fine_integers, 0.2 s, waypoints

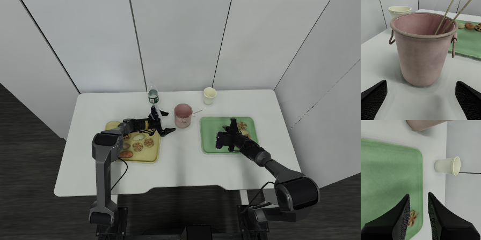R 370 -209 137, 72 20 -67, 68 -1 73, 25. L 469 60 50, 32 -86 -41, -94 -35 1, 98. Camera -96 30 1034, 50 -2 -86, -2 -100 2
37021,-20897,13681,17176,18573,9634,2469,46865,6034,5015,18253,-12503,11735,9835

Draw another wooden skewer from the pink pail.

37918,-18751,15475,14696,19850,8565,2570,46882,6026,5022,18254,-12504,11734,9964
